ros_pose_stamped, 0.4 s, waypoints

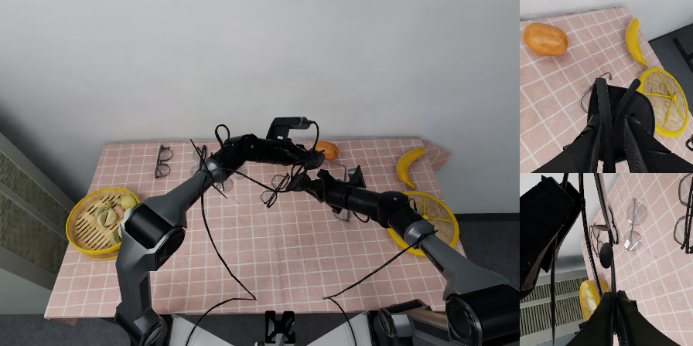R 306 -102 227, 55 70 -44, -22 -39 -89, 3. L 388 -102 248, 35 -72 -60, -51 -68 53, 17. Camera -121 19 923, 56 0 -83, -1 -100 -1
right_pose: {position: {x: 0.3060, y: -0.1017, z: 0.2269}, orientation: {x: -0.812, y: 0.251, z: -0.189, w: 0.492}}
right_gripper: {position: 0.0026}
left_pose: {position: {x: 0.3877, y: -0.1017, z: 0.2481}, orientation: {x: 0.875, y: -0.180, z: 0.271, w: 0.358}}
left_gripper: {position: 0.0174}

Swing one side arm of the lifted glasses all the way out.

right_pose: {position: {x: 0.3015, y: -0.0973, z: 0.2245}, orientation: {x: -0.835, y: 0.164, z: -0.233, w: 0.470}}
right_gripper: {position: 0.0000}
left_pose: {position: {x: 0.3698, y: -0.0994, z: 0.2642}, orientation: {x: 0.883, y: -0.172, z: 0.243, w: 0.364}}
left_gripper: {position: 0.0169}
